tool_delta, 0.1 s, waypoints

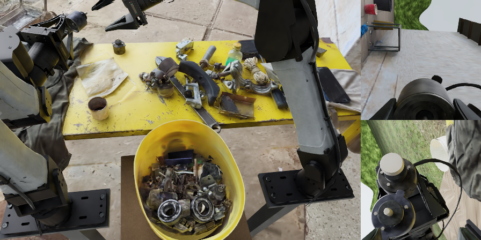R -158 362 544, -88 37 -30, 42 89 -14, 51. L -249 378 519, 20 -7 98, -8 -100 -5, 38. Camera 567, 5 82 57, 100 -6 0

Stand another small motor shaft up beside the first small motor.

R489483497503498499501 L500500500500500500462
